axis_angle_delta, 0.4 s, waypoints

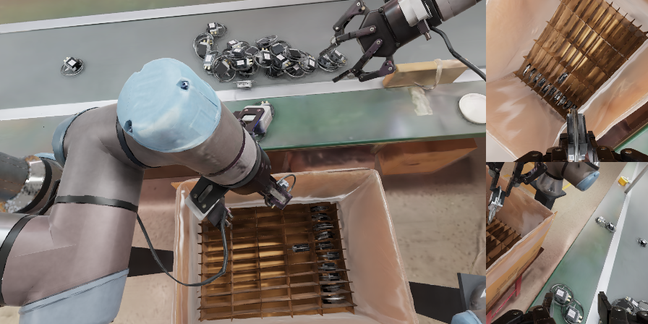R 432 -57 322, -13 69 -71, 73 55 40, 52. L 179 42 272, 5 -34 -94, 62 75 -24, 23. Camera 50 52 737, 35 10 -93, 12 -99 -6

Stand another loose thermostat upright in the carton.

right position: 1.1 -4.3 6.7; rotation: 0.13 -0.69 0.71 47.4
left position: -9.2 -1.9 -10.6; rotation: 0.46 -0.12 -0.88 36.7; gripper: 0.0
